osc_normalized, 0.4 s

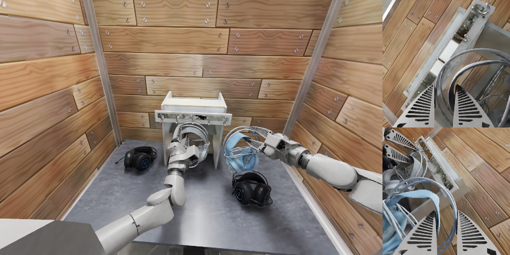R 369 -242 326, 89 42 -15, 36 -49 79, 47. L 435 66 300, 96 -6 26, 18 -58 -79, 46. Base. Camera -239 27 685, 88 0 -48, 1 -100 2

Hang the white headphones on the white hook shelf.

[0.000, 0.000, 0.000, 0.000, 0.000, 0.000, 0.94, -0.001, 0.002, 0.004, 0.005, 0.002, 0.000, 0.80, 0.000, 0.000, 0.000]
